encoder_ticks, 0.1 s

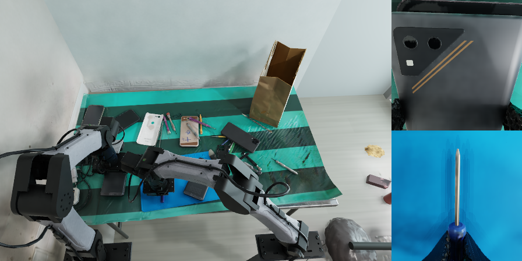R joints 65 137 116 -69 2 64, 198 107 22, 3 -2 -100, 1 -100 2, 11. L joints -7 99 61 -53 -2 -5, 283 284 25, -3 4 -100, -4 -100 -4, 80. Camera -109 5 864, 56 -3 -83, -6 -100 0
2788,3605,3372,1258,2070,2779,11,1971,3178,2739,1447,2023,1992,80

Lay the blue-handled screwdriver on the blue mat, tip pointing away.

2783,3603,3367,1275,2089,2780,0,1979,3180,2739,1457,2045,2006,63
